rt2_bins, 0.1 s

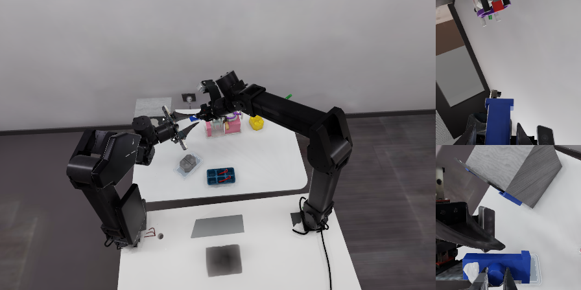R 366 40 235, 24 71 -67, 52 -67 -52, 12. L 366 64 217, 42 -90 -8, 87 37 33, 28. Camera -115 12 931, 46 -3 -89, -10 -100 -2

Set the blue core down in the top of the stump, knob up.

0 128 128 128 128 128 128 255 125 134 128 128 127 127 170
